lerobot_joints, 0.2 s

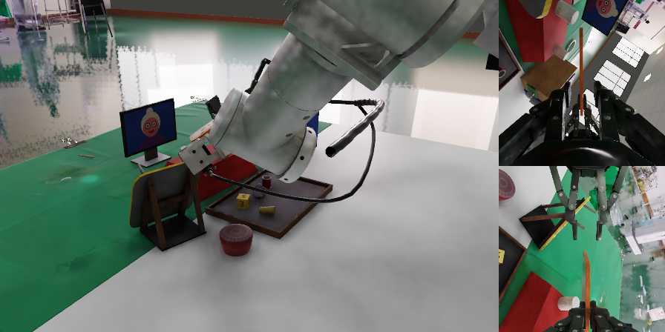R joints 54 48 -171 98 2 -12 65, 461 -3 219, 59 61 -54, 54 20 82, 5. L joints -27 -51 147 -69 -11 -40 119, 433 113 210, 66 -70 -27, 54 20 82, 30. Camera -96 820 501, 50 -76 -40, -84 -55 0
{"right_j1.pos": 54.3, "right_j2.pos": 47.5, "right_j3.pos": -170.8, "right_j4.pos": 97.8, "right_j5.pos": 2.4, "right_j6.pos": -12.1, "right_j7.pos": 65.3, "right_grip.pos": 4, "left_j1.pos": -26.7, "left_j2.pos": -51.3, "left_j3.pos": 147.2, "left_j4.pos": -69.4, "left_j5.pos": -10.8, "left_j6.pos": -39.6, "left_j7.pos": 119.2, "left_grip.pos": 25}

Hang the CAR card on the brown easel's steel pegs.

{"right_j1.pos": 54.3, "right_j2.pos": 47.5, "right_j3.pos": -170.8, "right_j4.pos": 97.8, "right_j5.pos": 2.4, "right_j6.pos": -12.1, "right_j7.pos": 65.3, "right_grip.pos": 0, "left_j1.pos": -29.5, "left_j2.pos": -47.6, "left_j3.pos": 148.5, "left_j4.pos": -66.9, "left_j5.pos": -9.6, "left_j6.pos": -37.9, "left_j7.pos": 118.4, "left_grip.pos": 25}
